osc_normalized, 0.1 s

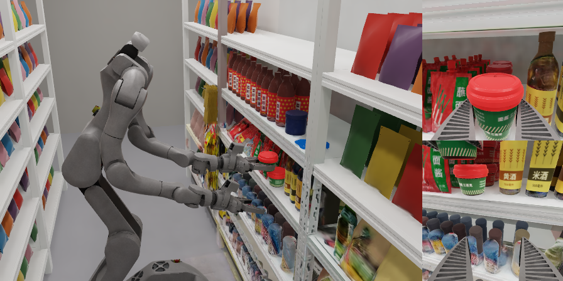R 513 -61 -45, 85 35 -39, 38 -92 0, 95. L 584 47 117, 95 26 -16, 26 -96 -1, 82. Base. Camera 153 -1653 864, 9 93 -34, 100 -10 0

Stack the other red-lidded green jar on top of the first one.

[0.009, 0.028, 0.017, 0.013, -0.026, 0.019, -0.59, -0.033, 0.012, -0.006, 0.002, 0.003, -0.016, -0.01, 0.000, 0.000, 0.000]
